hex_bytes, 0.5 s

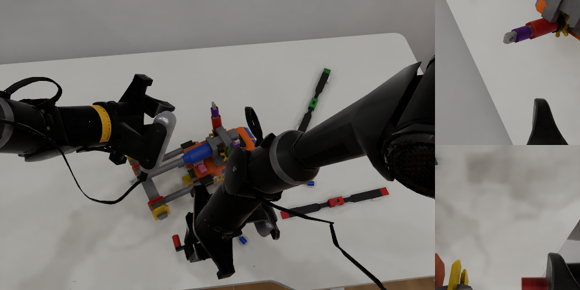R -35 632 181, -38 91 -15, 32 -2 -95, 23. L -92 527 367, 55 65 53, -36 76 -54, 35. Camera 718, 0 86 51, 100 0 0

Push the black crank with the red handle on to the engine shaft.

87970F55D7D254E76BE2099F7F07FD8989BDA84A8A
